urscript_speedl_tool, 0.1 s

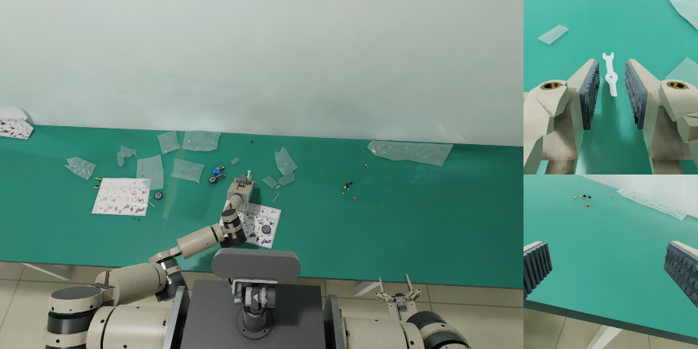R 453 1156 231, 6 35 93, 96 -29 5, 76. L -58 1229 652, 15 61 78, 98 0 -19, 20. Camera 1274, 0 88 48, 100 0 0

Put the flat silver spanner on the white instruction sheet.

speedl(in_tool([0.000, 0.000, 0.000, 0.00, 0.00, 0.00]), a=5) # right
rq_move(0) # right
speedl(in_tool([0.020, -0.009, 0.165, 0.00, 0.00, 0.00]), a=5) # left
rq_move(183) # left
